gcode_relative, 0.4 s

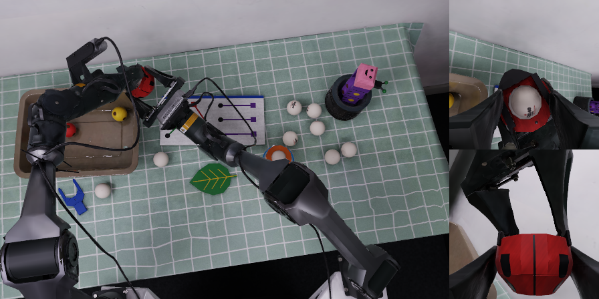R 499 153 180, 70 67 26, 51 -72 48, 70. L 502 171 209, 53 -52 -67, 0 -79 62, 55. Camera 123 6 1002, 22 -3 -97, -14 -99 0

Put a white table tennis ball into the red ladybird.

T1 G91 G1 X0.0 Y0.0 Z0.0 A0.0 B0.0 C0.0 S59.1
T2 G91 G1 X1.3 Y6.8 Z8.0 A0.0 B0.2 C0.1 S56.5
